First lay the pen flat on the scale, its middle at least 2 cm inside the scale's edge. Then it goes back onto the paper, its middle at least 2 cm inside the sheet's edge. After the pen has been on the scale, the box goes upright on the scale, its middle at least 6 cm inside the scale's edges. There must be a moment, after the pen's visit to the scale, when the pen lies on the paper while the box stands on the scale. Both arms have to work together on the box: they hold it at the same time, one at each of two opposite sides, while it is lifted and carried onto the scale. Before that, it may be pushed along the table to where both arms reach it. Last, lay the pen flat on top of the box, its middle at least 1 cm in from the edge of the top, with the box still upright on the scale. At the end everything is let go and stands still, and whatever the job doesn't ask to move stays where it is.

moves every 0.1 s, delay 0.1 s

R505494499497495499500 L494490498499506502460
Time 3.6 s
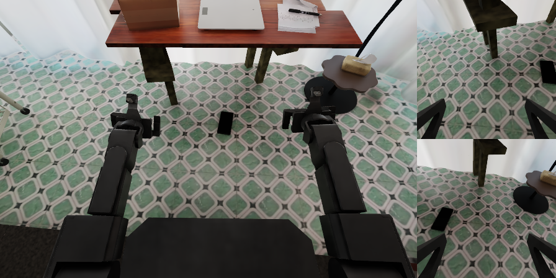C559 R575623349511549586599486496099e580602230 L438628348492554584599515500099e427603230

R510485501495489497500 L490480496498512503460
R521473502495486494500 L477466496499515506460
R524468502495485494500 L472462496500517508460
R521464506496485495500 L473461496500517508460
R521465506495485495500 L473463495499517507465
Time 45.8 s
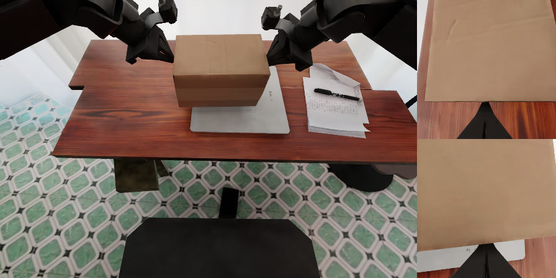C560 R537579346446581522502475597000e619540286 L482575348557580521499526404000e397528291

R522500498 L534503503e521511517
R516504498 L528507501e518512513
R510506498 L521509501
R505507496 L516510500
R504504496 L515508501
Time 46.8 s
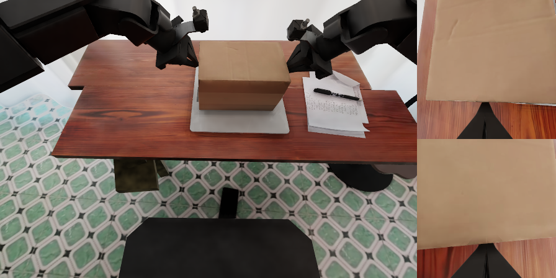C560 R549584348445580523503474597000e624542281 L494581349557579521498527404000e404533297

R496506494 L506510499
R496506494 L507508498
R496505494 L507506497
R496505494 L507505497
R496505494 L507505497
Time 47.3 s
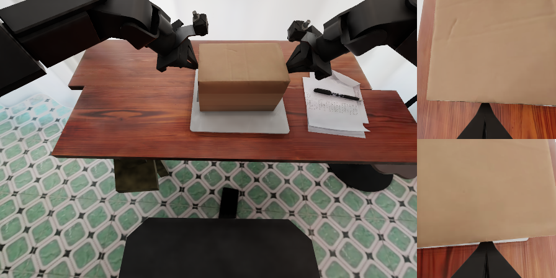C560 R549585348444580524504474596000e624543280 L494582350557579522498527404000e405533297

R496505494 L507505497
R496505494 L507505497
R496504494 L507505497
R496504495 L507504497
R497504495 L507504497
R496504495 L507504497
R496503495 L507504497
R496503495 L507504497
R497504495 L507504497
R497504495 L507504497
R496504495 L507504497
R496504495 L507504497
R497503495 L507504497
R503504495499499500534 L500504497
R510504495500499500534 L494504497
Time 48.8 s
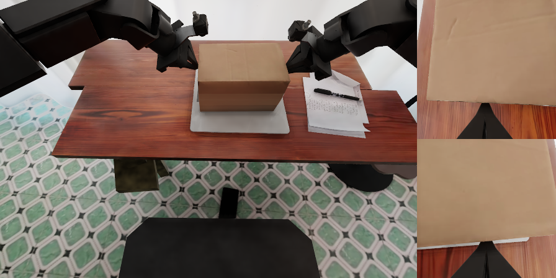C560 R549585348444579524504474596007e624543280 L494582350557579521498527404000e404534296

R524504495499499500527 L487504499
R537504496499500499507 L478504501
R534501502500503498500 L478504503
R543503507497509494500 L472503506500497502500
R547504506494510492500 L469501506500497502500
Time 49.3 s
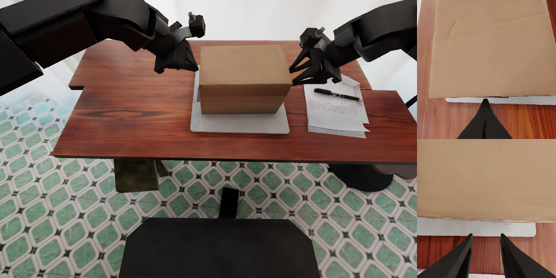C560 R555587344443580520500476597033e627542277 L493582347561577517494526404000e403533295

R547504506494510492500 L467501509500495503500
R551503509495511490500 L466498510501495503500
R550501509495511490500 L467495509501496502500
R547501508495511491500 L467493511501495502500
R550502507494511491500 L466491513502494503500
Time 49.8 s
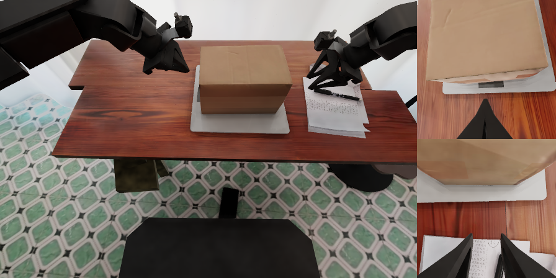C560 R571591345456588515510488599033e629538276 L486581346560578516493525403000e399532293

R552503506494511490500 L467489512502495503500
R549501507495511491500 L469489510501496502500
R547500506495510492500 L470490511501495502500
R544500506496510492500 L471491511501495502500
R540499506497510493500 L472491510501495502500
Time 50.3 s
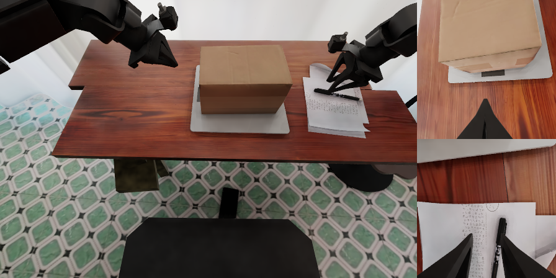C560 R587595346469595509519497598033e630534276 L480577347560578516493525404000e396529290

R534498503497508495500 L473492510501495502500
R532496503498507495500 L475493510501495502500
R530495504499506496500 L477495510501495502500
R526495503499505497500 L478495510501495502500
R524495503499506497500 L478495509501495502500
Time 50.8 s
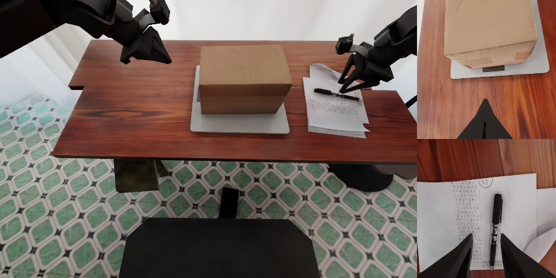C560 R595597346475597506524500597033e629532277 L478575347560578516493525403000e395527289

R521495503499505497500 L478495509501496502500
R521494503500505497500 L477495509501496502500
R521494504500505497500 L477495510502495502500e492499492
R518494503500504497500 L478496509502495502500e492500492
R515493503500504498500 L480499508501495501500
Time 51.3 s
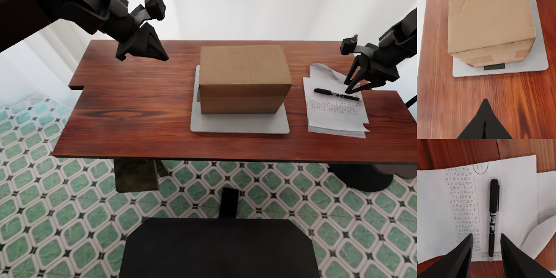C560 R599598346478598504528502596033e629532277 L476572348561578518494527404000e394527289

R513492502501503499500 L481505505499495502500
R513493503501503499500 L481506505499495502500
R513493503501503498500 L482506505499496502500
R513493503502503498500 L482506505499496502500
R508494502 L485504504500496502500
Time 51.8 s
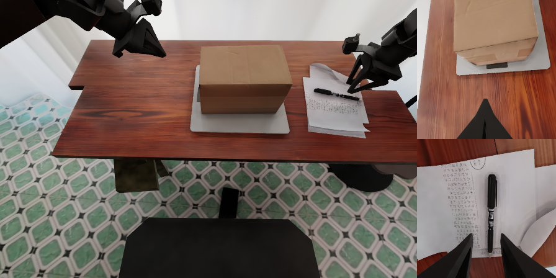C560 R600597347479598505529502596033e629531277 L473572349560578519495527404000e393527288

R508497500 L492503502
R505498499 L498501500
R502498500
hold
hold
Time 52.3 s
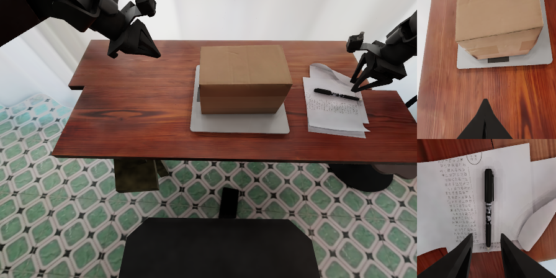C560 R602596346479598505530501595033e630531277 L471573349559579520497526404000e392527287

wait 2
R496509502
R492516504
R487519504499501501500
R486521502
R489517499
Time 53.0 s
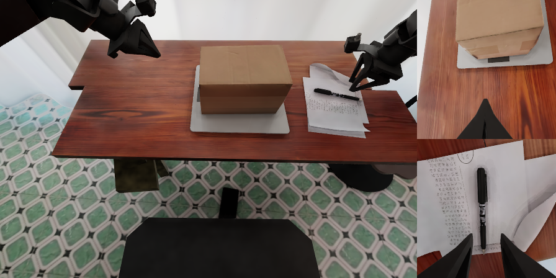C560 R601600348481598507531499595033e629532277 L471573349559579520497526404000e392527287

R493514499
R495513500
R493516499
R491516499
R491515499
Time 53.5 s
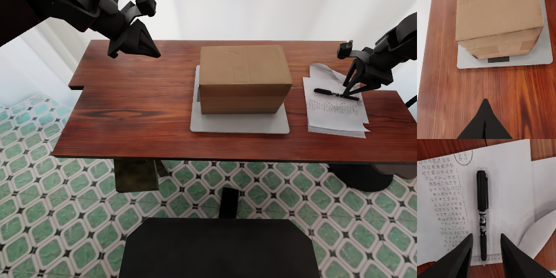C560 R600603349481598507531499595033e628534278 L471573349559579520497526404000e392527287

R492515500
R493513499
R494510498
R494508498
R495507498
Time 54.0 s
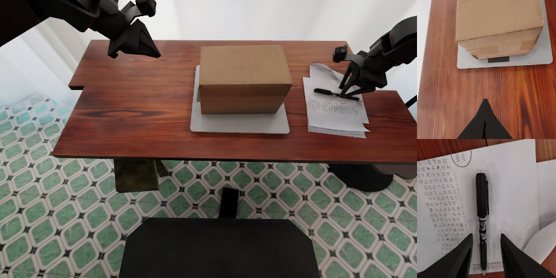C560 R600605349481598507531499595033e627535279 L471573349559579520497526404000e392527287

R495507498
R495507498
R495506499
R496504500
hold
hold
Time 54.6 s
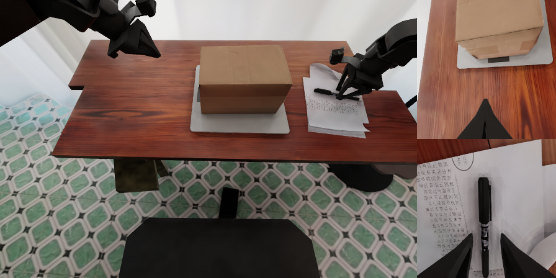C560 R598607349480598506531500595033e626536280 L471573349559579520497526404000e392527287

hold
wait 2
R500500500500500500467
R500500500500500500467
R500500500500500500481
R500500500500500500491
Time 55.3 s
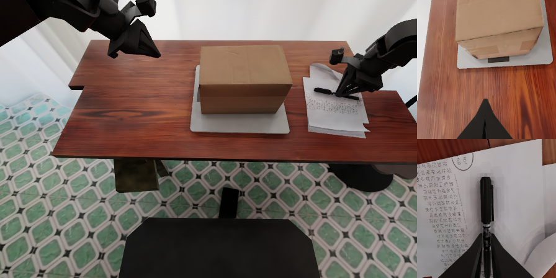C560 R598607349480598506531500595010e626536280 L471573349559579520497526404000e392527287

R500500500500500500491
R500500500500500500491
R500486500
R500471500
R501453501
R502437503
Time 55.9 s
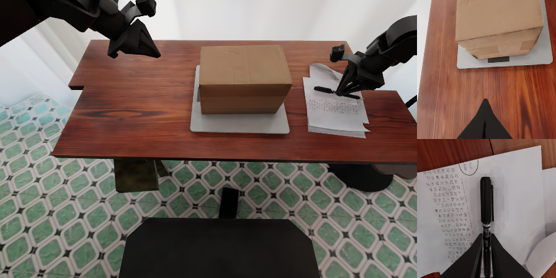C560 R596600348479598503532504595010e627533280 L471573349559579520497526404000e392527287

R505433503503499499491
R503437500
R491444499
R480447497
R468465495502497499491e498468501
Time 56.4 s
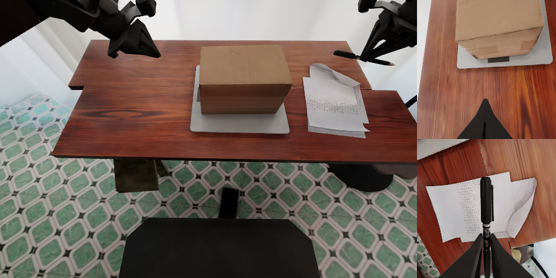C560 R594572350479598505534503594010e629520279 L471573349559579520497526404000e392527287

R464481495502497499491e495472504
R466491492500497497491
R461494493500497499491
R456496493500496499491
R455495493501495500491e487484513
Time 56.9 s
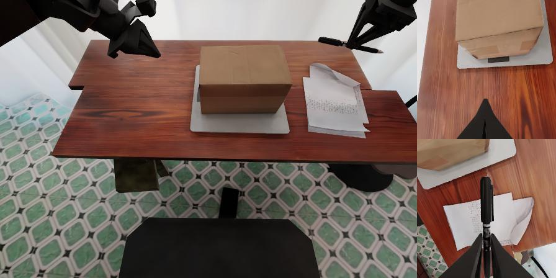C560 R578568349480598506536501593010e626512282 L471573349559579520497526404000e392527287

R457495493501495500491e486481513
R461494493500496498491
R457496493500497499491
R471497494501496499491
R473497493501496499491e488486508
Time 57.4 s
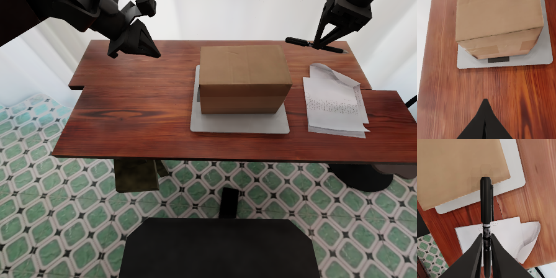C560 R559567348479598506533501594010e619508288 L471573349559579520497526404000e392527287

R470496495e485484510
R460495493500497499491
R469495492500495500491
R472496493500496500491
R469496495
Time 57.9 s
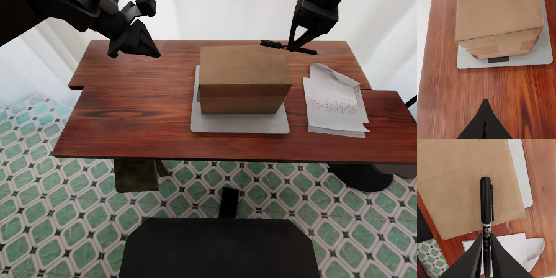C560 R547568348480598506533501594010e612505294 L471573349559579520497526404000e392527287

R460496494e477487514
R470496492500496500491e482485510
R476497493501497498491
R473498495
R467500493
